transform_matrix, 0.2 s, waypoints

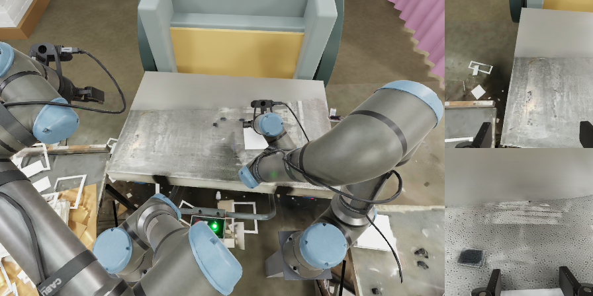R 529 -174 71, 60 1 -80, 0 -100 -1, 62. L 371 363 431, 48 1 -88, 1 -100 -1, 88. Camera -105 -29 972, 50 1 -87, -2 -100 -2
right matrix: 0.800 0.001 0.600 0.529 -0.003 -1.000 0.005 -0.174 0.600 -0.006 -0.800 0.071; gripper: 0.062
left matrix: 0.877 0.011 0.480 0.371 0.006 -1.000 0.013 0.363 0.481 -0.008 -0.877 0.431; gripper: 0.088

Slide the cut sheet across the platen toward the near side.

right matrix: 0.801 -0.025 0.599 0.516 -0.023 -1.000 -0.011 -0.175 0.599 -0.005 -0.801 0.071
